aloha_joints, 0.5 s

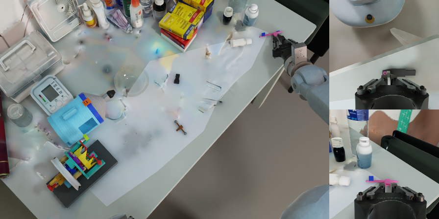R joints -59 26 -7 58 77 5 8, 502 -747 14, 75 -41 -52, -41 -90 11, 14. L joints -22 -72 110 -122 31 24 55, 287 75 17, 24 0 -97, 15 99 4, 7. Camera 126 24 1280, 28 -21 -94, -59 -81 0
[-0.384, -1.248, 1.916, -2.124, 0.537, 0.411, 0.956, 0.07, -1.034, 0.448, -0.129, 1.010, 1.336, 0.084, 0.132, 0.13]

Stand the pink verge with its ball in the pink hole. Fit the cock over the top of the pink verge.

[-0.405, -1.245, 1.916, -2.143, 0.531, 0.405, 0.956, 0.00, -1.043, 0.428, -0.128, 1.036, 1.351, 0.080, 0.142, 0.00]
